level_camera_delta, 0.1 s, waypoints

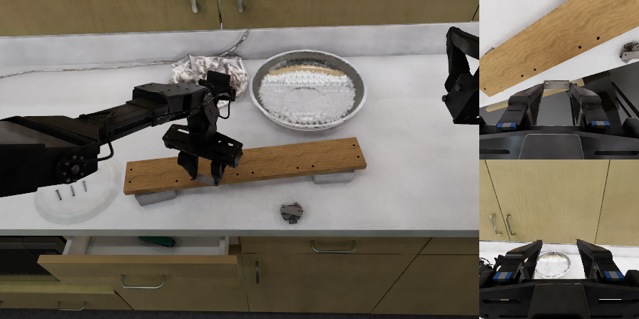R 246 231 335, -8 -7 100, 100 -1 7, 65. L -104 609 430, -1 100 -2, 92 0 -38, 46. Camera 715, -4 79 61, 100 6 0

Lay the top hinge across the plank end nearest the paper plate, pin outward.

R500500500500500500500 L479490508503520499489
